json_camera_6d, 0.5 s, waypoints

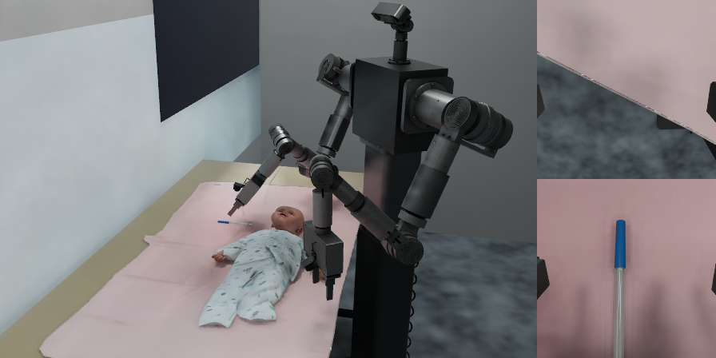R -119 101 2078, -59 70 40, 23 -33 92, 80. L 139 276 1509, 3 94 34, -32 -32 89, 80. Camera 870, 0 -94 -34
{"right": {"position": [-0.119, 0.101, 2.078], "rotation": [-0.775, -0.631, -0.039, 0.226, -0.334, 0.915], "gripper": 0.080}, "left": {"position": [0.139, 0.276, 1.509], "rotation": [-0.948, 0.137, -0.289, -0.318, -0.315, 0.894], "gripper": 0.080}}

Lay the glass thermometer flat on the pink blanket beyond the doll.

{"right": {"position": [-0.120, 0.139, 2.081], "rotation": [-0.775, -0.631, -0.039, 0.226, -0.335, 0.915], "gripper": 0.080}, "left": {"position": [0.138, 0.276, 1.509], "rotation": [-0.948, 0.137, -0.289, -0.318, -0.315, 0.894], "gripper": 0.080}}
